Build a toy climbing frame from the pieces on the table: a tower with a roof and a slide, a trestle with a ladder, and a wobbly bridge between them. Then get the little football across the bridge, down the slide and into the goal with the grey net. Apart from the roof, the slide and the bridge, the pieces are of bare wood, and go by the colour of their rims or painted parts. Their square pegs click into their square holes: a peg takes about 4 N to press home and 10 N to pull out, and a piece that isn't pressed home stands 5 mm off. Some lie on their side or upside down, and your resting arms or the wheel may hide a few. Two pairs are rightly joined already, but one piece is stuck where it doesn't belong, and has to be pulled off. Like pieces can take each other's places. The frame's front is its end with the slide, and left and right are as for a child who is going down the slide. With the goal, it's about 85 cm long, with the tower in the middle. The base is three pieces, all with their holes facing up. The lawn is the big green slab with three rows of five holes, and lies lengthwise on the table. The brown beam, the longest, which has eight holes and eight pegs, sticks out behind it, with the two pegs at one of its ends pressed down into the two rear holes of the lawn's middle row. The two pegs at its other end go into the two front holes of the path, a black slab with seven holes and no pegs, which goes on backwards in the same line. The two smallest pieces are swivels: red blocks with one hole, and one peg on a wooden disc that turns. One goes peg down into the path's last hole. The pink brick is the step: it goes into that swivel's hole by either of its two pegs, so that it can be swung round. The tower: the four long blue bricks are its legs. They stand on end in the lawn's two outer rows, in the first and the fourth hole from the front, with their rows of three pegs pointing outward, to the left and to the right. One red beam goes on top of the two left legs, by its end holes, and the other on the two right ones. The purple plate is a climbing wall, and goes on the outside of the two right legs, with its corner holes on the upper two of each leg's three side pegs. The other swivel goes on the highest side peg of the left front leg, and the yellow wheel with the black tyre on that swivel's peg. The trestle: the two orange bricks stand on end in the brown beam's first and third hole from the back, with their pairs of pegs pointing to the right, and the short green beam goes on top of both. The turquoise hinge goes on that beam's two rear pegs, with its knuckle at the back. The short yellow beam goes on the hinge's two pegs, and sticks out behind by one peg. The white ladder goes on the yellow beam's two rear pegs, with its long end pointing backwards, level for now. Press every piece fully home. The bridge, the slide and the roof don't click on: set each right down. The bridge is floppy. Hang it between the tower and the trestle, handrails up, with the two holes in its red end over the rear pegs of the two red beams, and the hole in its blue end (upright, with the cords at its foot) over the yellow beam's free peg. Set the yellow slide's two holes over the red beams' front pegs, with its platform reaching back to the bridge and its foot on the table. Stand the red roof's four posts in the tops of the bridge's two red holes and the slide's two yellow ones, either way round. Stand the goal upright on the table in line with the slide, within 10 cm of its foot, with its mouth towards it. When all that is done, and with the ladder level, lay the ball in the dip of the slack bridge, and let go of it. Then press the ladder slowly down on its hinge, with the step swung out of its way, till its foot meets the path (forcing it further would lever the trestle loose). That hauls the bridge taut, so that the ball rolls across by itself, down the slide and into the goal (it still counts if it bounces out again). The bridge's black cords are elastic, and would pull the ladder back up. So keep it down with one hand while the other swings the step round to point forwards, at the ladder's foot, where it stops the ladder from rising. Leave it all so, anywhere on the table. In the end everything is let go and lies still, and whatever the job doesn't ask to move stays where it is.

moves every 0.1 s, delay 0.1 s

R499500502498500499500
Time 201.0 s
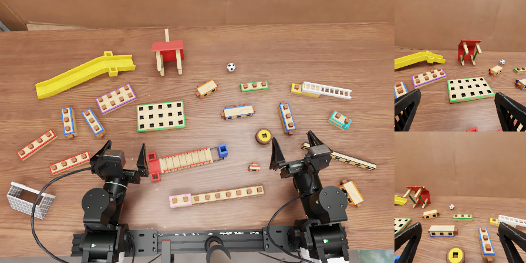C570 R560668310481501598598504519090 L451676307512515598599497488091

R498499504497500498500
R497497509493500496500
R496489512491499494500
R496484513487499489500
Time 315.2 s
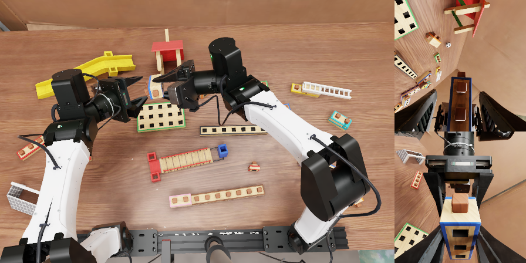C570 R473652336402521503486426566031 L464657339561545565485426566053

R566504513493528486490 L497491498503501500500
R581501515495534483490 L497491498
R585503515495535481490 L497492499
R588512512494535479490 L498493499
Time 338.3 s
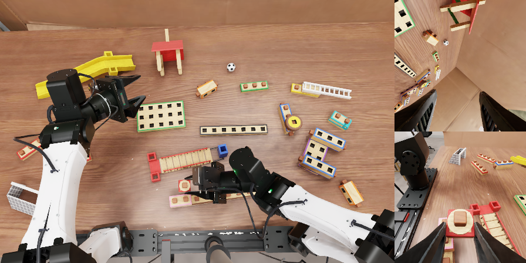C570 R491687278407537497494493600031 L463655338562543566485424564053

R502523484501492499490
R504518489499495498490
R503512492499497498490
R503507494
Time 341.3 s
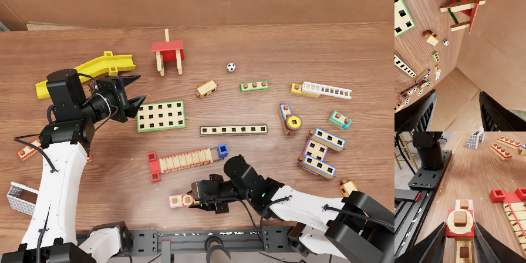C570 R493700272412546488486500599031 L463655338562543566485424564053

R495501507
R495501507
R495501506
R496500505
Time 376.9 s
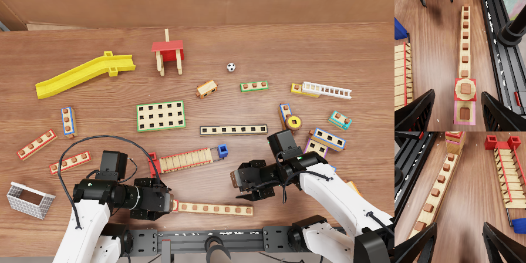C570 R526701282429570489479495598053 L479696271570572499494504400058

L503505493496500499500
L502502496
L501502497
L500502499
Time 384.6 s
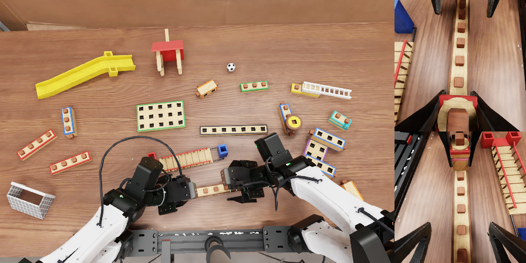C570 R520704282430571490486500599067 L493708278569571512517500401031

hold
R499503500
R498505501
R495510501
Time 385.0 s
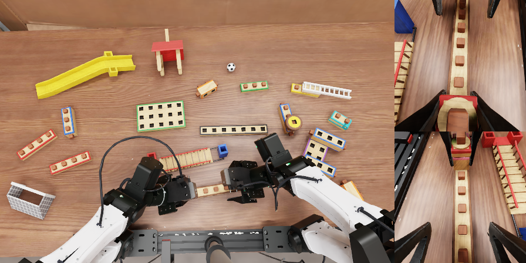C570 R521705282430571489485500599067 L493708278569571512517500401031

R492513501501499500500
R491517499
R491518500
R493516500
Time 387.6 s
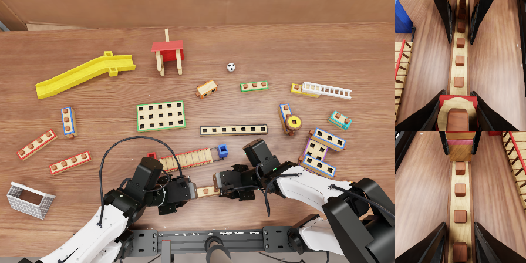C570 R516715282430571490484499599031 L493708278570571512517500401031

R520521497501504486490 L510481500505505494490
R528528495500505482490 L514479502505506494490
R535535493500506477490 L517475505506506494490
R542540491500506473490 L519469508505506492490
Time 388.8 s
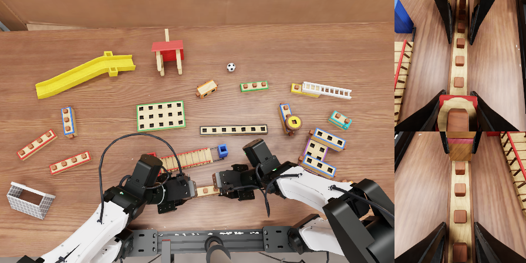C570 R516714282430571490485499599031 L493708278569571510516498401031

R546543490500506471490 L521464505508508487490
R545542490500505472490 L520466506506507488490
R545542490500505472490 L520467507506507489490
R544542490500505473490 L520467506506507489490
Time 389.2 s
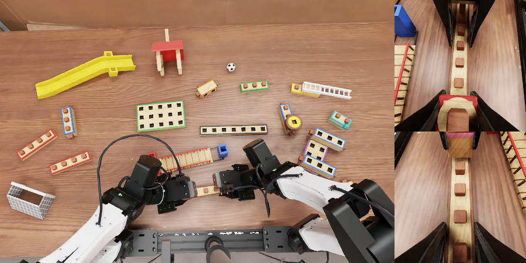C570 R516715282431572491486499599031 L493707279570570511516500401031

R544541490500505473490 L520467507506507488490
R544541490500505473490 L519467507506507488490
R544541490501505473490 L519467506506507488490
R544541490501505473490 L520467506506507488490
R544541490500505473490 L520467507506507488490
R544542490500505472490 L519467507506507488490
R544541490500505473490 L519467506506507488490
R544541490501505473490 L520467506506507488490
R536533494501504478490 L509482502502503495490
R529526497501504483490 L498497496498498503490
R520519499501502488490 L499496497
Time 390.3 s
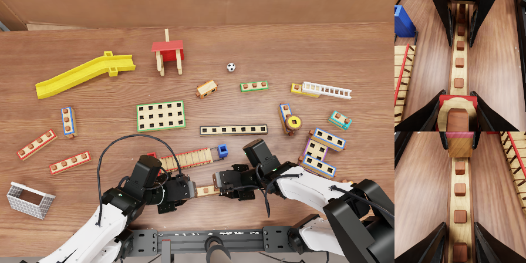C570 R516715282431572491486499599031 L493706278570570512516501401031

R511511500502501493490 L500495498
R507509499501500495490 L500494499
R504506500501499497490 L500493499
R505506500501500497490 L501491500
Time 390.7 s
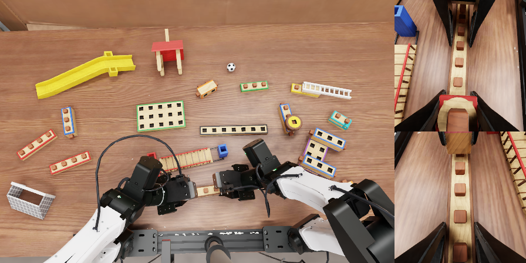C570 R516715282431572491486499599031 L492706278569572512518500402031

R505507500501500496490 L502488501
R505507500501500496490 L504485502
R506507501501500496490 L504484502
R506507501501500496490 L505483503502502497490
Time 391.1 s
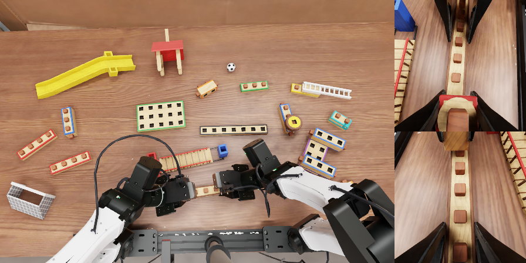C570 R516715282431572491486499599031 L491706277567574511518498402031

R506507501501500496490 L506481504502502496490
R506507501501500496490 L507483504502502496490
R506507501501500496490 L507484503502502496490
R506507501501500496490 L506486503502502496490
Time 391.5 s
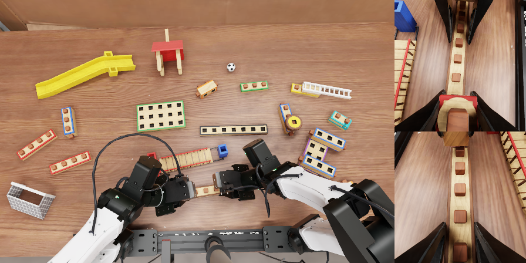C570 R516715282431572491486499599031 L491704277566574511519498402031

R506507501501500496490 L506486503502502496490
R506507501501500496490 L506487503501502497490
R506507501501500496490 L506487503501502497490
R506507501501500496490 L506489502501502497490
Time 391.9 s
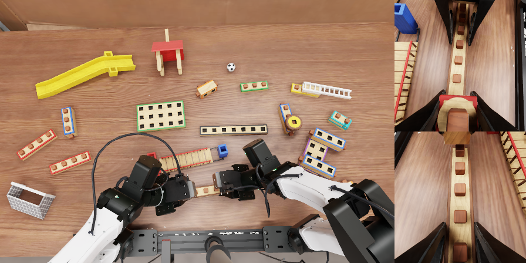C570 R516715282431572491486499599031 L492702278567573512519499402031

R505507501501500496490 L504494499500502497490
R505507501501500496490 L502497498
R506507501501500496490 L502498498
R506507501501500496490
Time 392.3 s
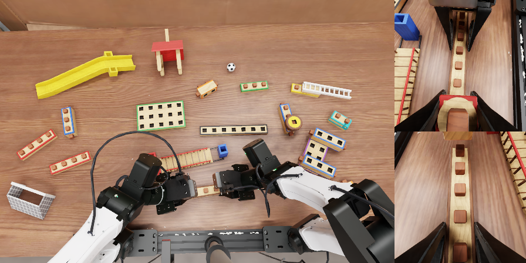C570 R516715282431572491486499599031 L493701278569572511517498402031

R506507501501500496490
R506507501501500496490
R506507501501500496490
R505505500501500497514
R504504500
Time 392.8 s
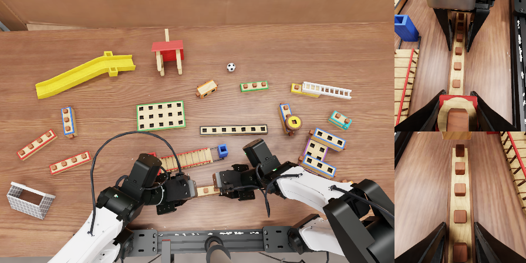C570 R516715282431572491486499599032 L493701278569572511517498401031

R504504500500500498496
R504503500500500498487
R504503500500500498495
R503502500
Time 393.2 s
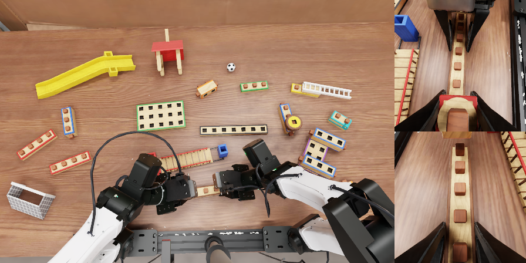C570 R516715282431572491486499599032 L493701278569571511517498401031

R503502500
R503502500
R503502500
R502502500
R502502500501500498524
R502502500501500498524
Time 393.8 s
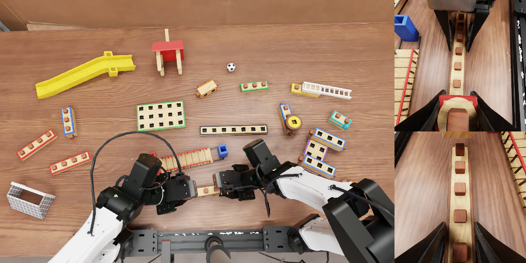C570 R516715281431572490485500599038 L493701278569571511517498401031

R502502503502501498512
R502502504
R502502504
R502502504
R502500505502502499500 L501491506498495498490
R501498505503501499500 L503482512496491495490
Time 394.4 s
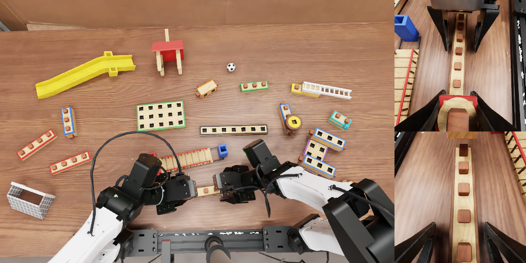C570 R516715281431572489484500599055 L493700278569571511517499401031

R503491507504501500500 L507462525490479488490
R505483508505501501500 L510448534482469482490
R512470512504503500500 L512439541473462475490
R515458517504504500500 L513438544467458470490
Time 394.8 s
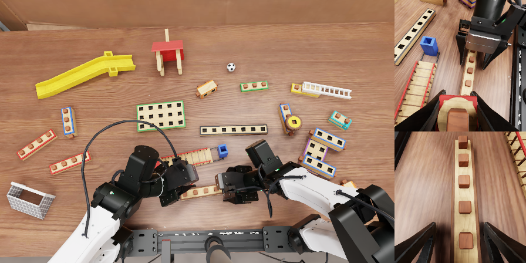C570 R520714280435575490487502599055 L496688286575563521535490407031

R518446536508510499500 L512442543461459465490
R521442550511515497500 L511446542457461462490
R528443561513522494500 L509451541453465460490
R534446566514527491500 L509452541452469458490
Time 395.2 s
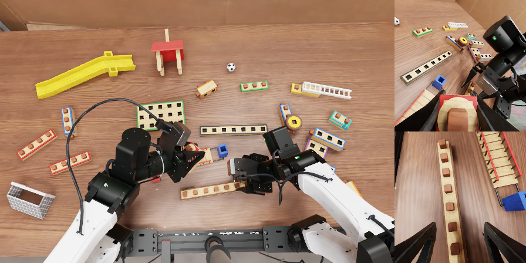C570 R531699292443582504505499600055 L502663304583539539555445437031

R541451567513532489500 L507455542452474456490
R546454567512536489500 L507454542453477454490
R551458566511539489500 L505461541457483456490
R555461565511541490500 L504466540462487458490
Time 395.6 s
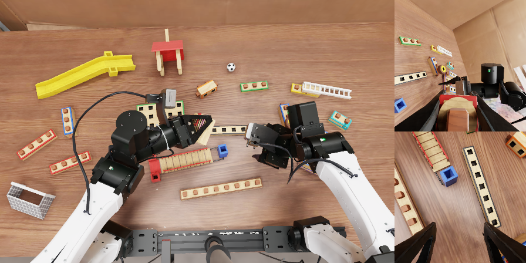C570 R546685313462586534538481590055 L506646317586514548530408474031

R556470560511541490500 L501479533471492468490
R557475558512541491500 L499489526478494477490
R546481546510532493500 L496497517485496487490
R536485535509525495500 L495500512490496493490
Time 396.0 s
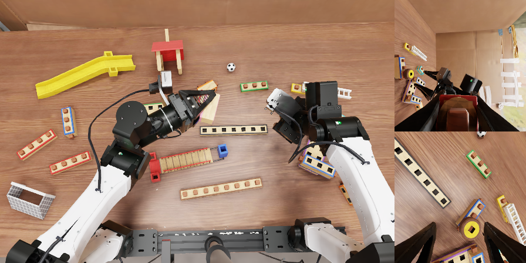C570 R564680330492585552567466566055 L508640325586501551504400496031

R514480520507513501500 L495500509495496496490
R497473510506504506500 L495499508497496498490
R477456503507494516510 L495500508498497499490
R462444497509487523510 L495501508498497499490
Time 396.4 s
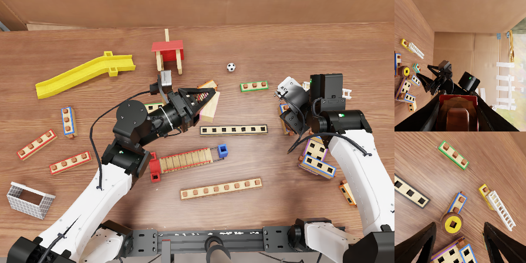C570 R567678333498584554572464559058 L508639325586500551501400499031

R445430493512479532512 L496502507498497499490
R433423487513473538508 L497502504
R425424480513467541511 L498500503
R421425473512463543508 L499500502
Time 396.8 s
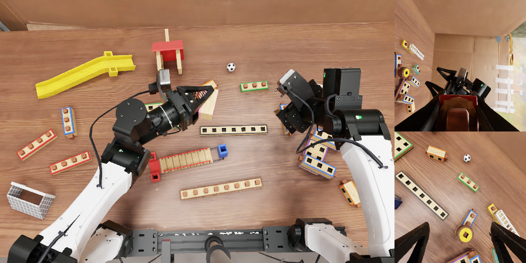C570 R555663330469577556570478568074 L507640327585501553500400501031

R422428465511460543509
R424430459510459543505
R432439459510462538500
R438449458509464534500
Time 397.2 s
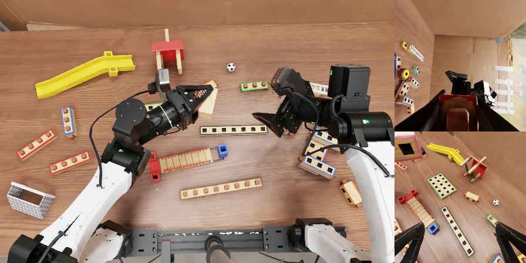C570 R533645324424549544547494588084 L507640327584501554500400501031

R450469465503473525500
R460484472498480518500
R471491480496487512500
R479494485496491509500
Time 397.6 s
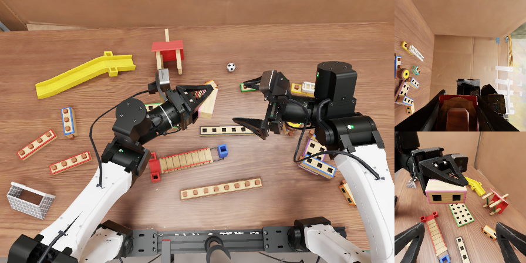C570 R521639319410532530530494595084 L507640327584501554500400501031

R487495488496494506500
R491495488496495505500
R493494489497495504500
R494494489498495504500
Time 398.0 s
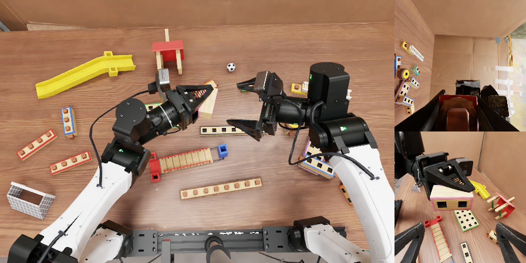C570 R519639318409530529529497596084 L507640327584501554500400501031

R494494490499495504500
R494494490499495504500
R495495490500495504500
R497495492500496503500
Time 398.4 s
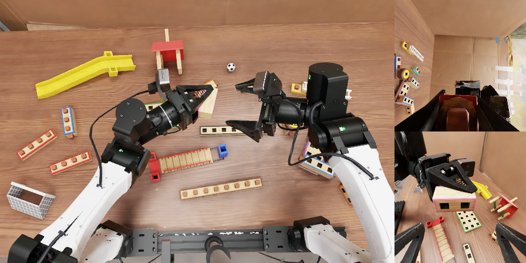C570 R518639318408529527528499596084 L507640327584501554500400501031

R498496495500497502500
R499497497
R500498499
hold
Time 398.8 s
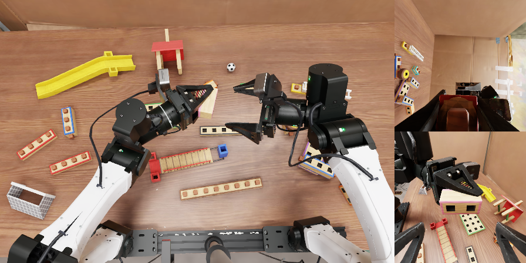C570 R517638316407527524525500597084 L507640327584501554500400501031

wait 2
R498499502
R495499503501500501500
R489500505501499501500
R486503507499499502500
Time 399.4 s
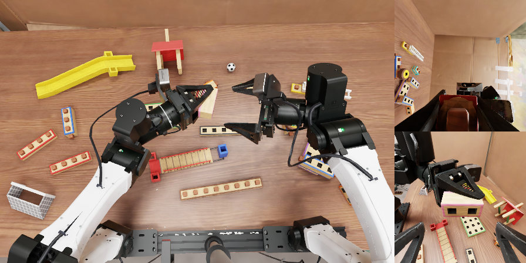C570 R516637316406526523523498597084 L507640327584501554500400501031

R482508509497500501500
R481515511494501500500
R483518512493503499500
R486518513494504498500
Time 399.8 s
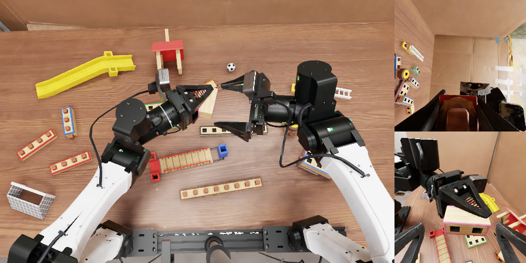C570 R510635316404522519519496598084 L507640327584501554500400501031

R490517512495505498500
R493516511495504498500
R497515511495504498500
R498514510496504498500
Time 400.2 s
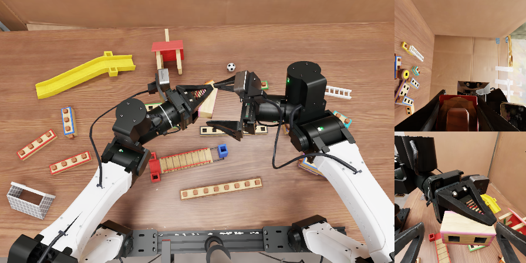C570 R506637317404522520520498598084 L507640327584501554500400501031

R499513509496503498500
R499513508497503498500
R499512508497503498500
R499512508497503498500
